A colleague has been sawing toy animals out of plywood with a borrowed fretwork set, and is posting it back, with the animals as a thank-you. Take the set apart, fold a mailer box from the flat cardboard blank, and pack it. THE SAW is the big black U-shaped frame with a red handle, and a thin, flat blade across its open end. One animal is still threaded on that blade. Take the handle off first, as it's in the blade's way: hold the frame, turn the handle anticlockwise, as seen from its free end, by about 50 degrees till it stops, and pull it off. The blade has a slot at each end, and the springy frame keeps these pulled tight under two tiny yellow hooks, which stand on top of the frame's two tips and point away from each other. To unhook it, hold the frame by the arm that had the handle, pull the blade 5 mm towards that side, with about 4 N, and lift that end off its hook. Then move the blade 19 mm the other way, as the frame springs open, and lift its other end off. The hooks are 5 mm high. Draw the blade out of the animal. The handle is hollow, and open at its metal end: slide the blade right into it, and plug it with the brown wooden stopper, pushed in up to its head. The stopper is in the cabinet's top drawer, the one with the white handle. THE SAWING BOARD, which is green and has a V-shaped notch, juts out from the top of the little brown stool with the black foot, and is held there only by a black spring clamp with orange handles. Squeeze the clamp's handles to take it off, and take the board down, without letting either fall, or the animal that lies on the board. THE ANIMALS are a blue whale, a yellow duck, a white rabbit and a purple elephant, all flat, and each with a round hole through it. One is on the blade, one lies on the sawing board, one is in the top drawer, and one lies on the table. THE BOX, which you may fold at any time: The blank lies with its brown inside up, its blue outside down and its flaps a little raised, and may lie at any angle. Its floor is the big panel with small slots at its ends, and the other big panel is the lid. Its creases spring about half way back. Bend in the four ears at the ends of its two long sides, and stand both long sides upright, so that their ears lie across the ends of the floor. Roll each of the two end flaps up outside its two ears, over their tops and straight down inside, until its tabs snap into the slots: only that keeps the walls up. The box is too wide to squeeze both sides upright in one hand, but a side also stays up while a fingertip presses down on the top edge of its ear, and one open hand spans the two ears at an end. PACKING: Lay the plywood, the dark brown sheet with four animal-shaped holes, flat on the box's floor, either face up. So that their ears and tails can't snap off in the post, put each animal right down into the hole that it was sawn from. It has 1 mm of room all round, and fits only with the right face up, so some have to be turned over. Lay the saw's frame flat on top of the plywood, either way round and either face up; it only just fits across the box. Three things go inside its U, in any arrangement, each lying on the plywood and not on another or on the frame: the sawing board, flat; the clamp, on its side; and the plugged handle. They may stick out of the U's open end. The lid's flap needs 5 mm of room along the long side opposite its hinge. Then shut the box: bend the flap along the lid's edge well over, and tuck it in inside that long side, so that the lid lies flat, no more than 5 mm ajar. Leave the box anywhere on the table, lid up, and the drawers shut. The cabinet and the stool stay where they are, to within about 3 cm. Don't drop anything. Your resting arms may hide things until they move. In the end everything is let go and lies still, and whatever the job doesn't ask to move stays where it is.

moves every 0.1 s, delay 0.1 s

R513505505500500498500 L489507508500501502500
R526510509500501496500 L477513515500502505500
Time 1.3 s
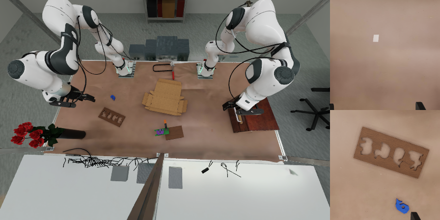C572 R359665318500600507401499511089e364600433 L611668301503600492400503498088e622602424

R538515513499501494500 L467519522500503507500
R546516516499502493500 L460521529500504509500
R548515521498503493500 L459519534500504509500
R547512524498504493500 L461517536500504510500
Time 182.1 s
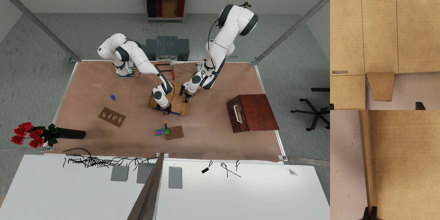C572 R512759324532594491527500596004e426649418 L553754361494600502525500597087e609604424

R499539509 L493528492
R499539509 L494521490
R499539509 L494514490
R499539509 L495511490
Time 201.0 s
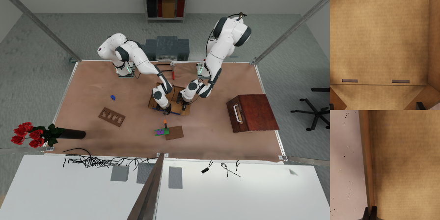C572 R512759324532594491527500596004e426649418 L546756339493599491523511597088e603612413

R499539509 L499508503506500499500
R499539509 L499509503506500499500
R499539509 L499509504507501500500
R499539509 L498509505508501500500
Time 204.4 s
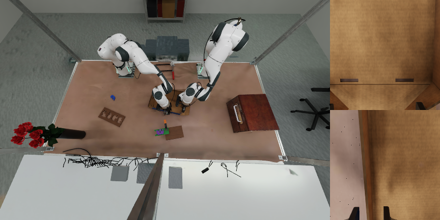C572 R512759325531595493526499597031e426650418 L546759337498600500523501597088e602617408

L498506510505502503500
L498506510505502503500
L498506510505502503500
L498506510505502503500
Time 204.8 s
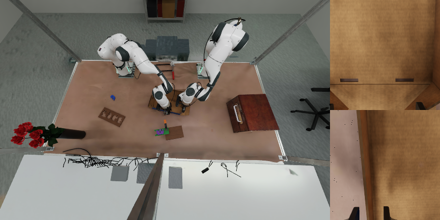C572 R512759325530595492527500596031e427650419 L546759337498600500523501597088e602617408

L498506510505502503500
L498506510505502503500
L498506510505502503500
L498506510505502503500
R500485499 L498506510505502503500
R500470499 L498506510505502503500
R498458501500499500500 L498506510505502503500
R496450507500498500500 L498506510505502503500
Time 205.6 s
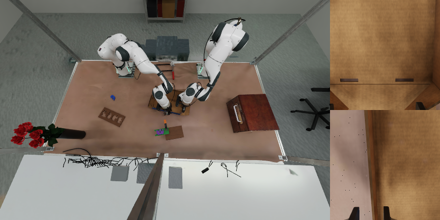C572 R512756323530595490527501596031e427649419 L546759337498600500523501597088e602617408

R488455515500493500500 L498506510505502503500
R480463523499488500500 L498506510505502503500
R468477531497482501500 L498506510505502503500
R460487537495477502500 L498506510505502503500
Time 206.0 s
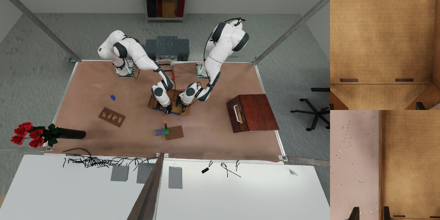C572 R512745323530595489521504598031e425643421 L546759337498600500523501597088e602617408

R457491541494475501500 L498506510505502503500
R458493545493474501500 L498506510505502503500
R459492547493473501470 L498506510505502503500
R459490547493473501470 L498506510505502503500
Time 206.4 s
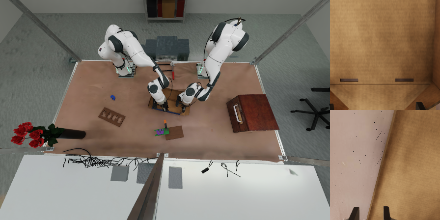C572 R503744328530595489499512599030e421632425 L546759337498600500523501597088e602617408

R459489547493473501471 L498506510505502503500
R459488547493473500487 L498506510505502503500
R459488546493472500500 L498506510505502503500
R458488546493472500500 L498506510505502503500
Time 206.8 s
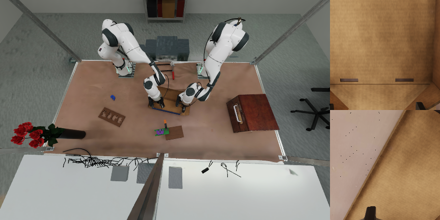C572 R493743336530595488474520594001e415623428 L546759337498600500523501597088e602617408

R458488545493472500500 L498506510505502503500
R459488544492473500500 L498506510505502503500
R460487544492473499500 L498506510505502503500
R460488544492473499500 L498506510505502503500
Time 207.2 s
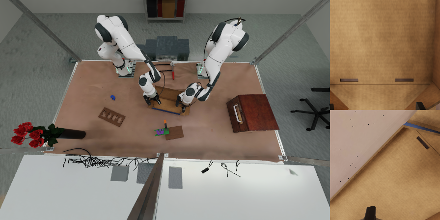C572 R483743344531594489450526583001e407615431 L546759337498600500523501597088e602617408

R460487545492473499500 L498506510505502503500
R460487544492473499500 L498506510505502503500
R460487544492473499500 L498506510505502503500
R461487544492473499500 L498506510505502503500
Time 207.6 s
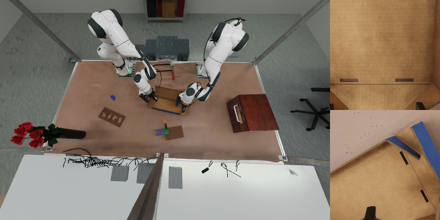C572 R472742353532594490428531562001e399609434 L546759337498600500523501597088e602617408

R470487536494481498500 L498506510505502503500
R472487534494482498500 L498506510505502503500
R474488532494483498500 L498506510505502503500
R475489531494483499500 L498506510505502503500
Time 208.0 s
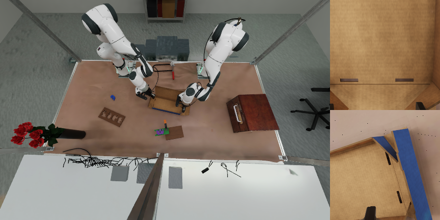C572 R466741359534594491419534548001e393605436 L546759337498600500523501597088e602617408

R479490526495488499500 L498506510505502503500
R481490524496489498500 L498506510505502503500
R483490523496490498500 L498506510505502503500
R483491522496490498500 L498506510505502503500
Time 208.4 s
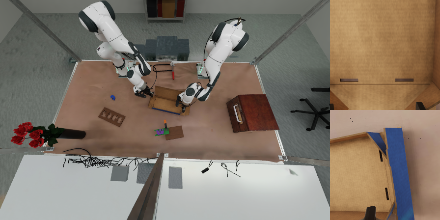C572 R462741363534594491414535537001e390603438 L546759337498600500523501597088e602617408

R483491521496491498500 L498506510505502503500
R484490521496491498500 L498506510505502503500
R484490521497492499500 L498506510505502503500
R484490521497492499500 L498506510505502503500
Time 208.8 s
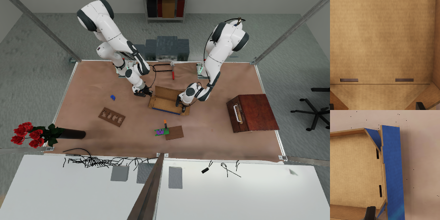C572 R459741365535593492411536529001e388602440 L546759337498600500523501597088e602617408

R486490519497493498500 L498506510505502503500
R488491517497494498500 L498506510505502503500
R490491515498496498500 L498506510505502503500
R491491514498497498500 L498506510505502503500
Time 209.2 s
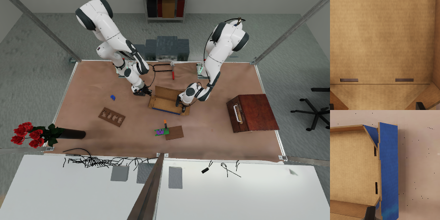C572 R457740366535593492410536525001e387601441 L546759337498600500523501597088e602617408

R492492514498497498500 L498506510505502503500
R492492514498497498500 L498506510505502503500
R492492513 L498506510505502503500
R494493510 L498506510505502503500
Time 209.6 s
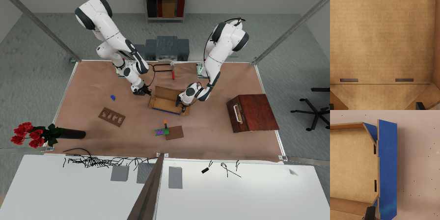C572 R457740368536593492410537524001e386600442 L546759337498600500523501597088e602617408

R496494505 L498506510505502503500
R499497502 L498506510505502503500
L498506510505502503500
R502503498 L498506510505502503500
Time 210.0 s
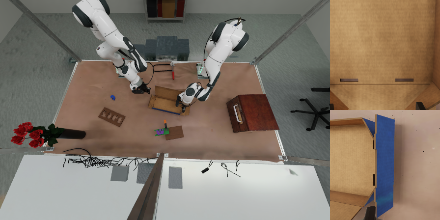C572 R455737370537592491410538522001e383599444 L546759337498600500523501597088e602617408

R502504498 L498506510505502503500
R502504498 L498506510505502503500
R502504498 L498506510505502503500
R502504498 L498506510505502503500
R502504498 L498506510505502503500
R502504498 L498506510505502503500
R502504498 L498506510505502503500
R502504497 L498506510505502503500
R503502497 L498506510505502503500
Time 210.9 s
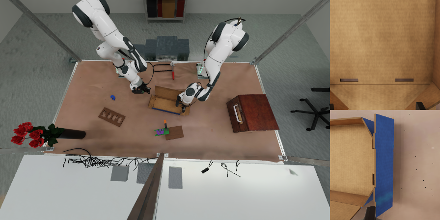C572 R455738371537593491410538522001e383599444 L546759337498600500523501597088e602617408

R503501497 L498506510505502503500
R502500498 L498506510505502503500
L498506510505502503500
L498506510505502503500
